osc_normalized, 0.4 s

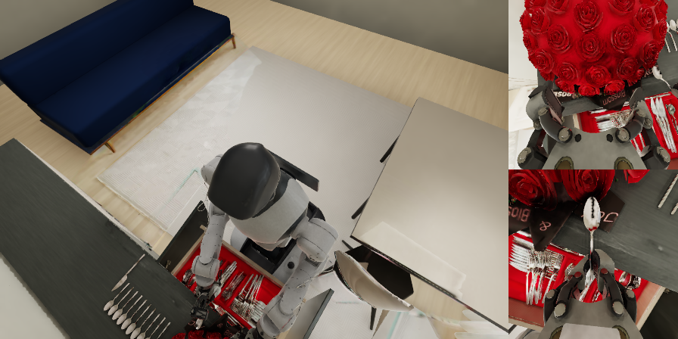R 431 -1 127, 50 25 -83, 45 -89 0, 5. L 459 247 238, 81 -12 -57, -15 -99 -2, 121. Camera 332 214 1398, -41 -33 -85, -62 79 0

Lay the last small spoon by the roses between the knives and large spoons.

[-0.057, -0.039, 0.011, 0.003, -0.006, -0.028, 1.00, 0.000, 0.000, 0.000, 0.000, 0.000, 0.000, -1.00]
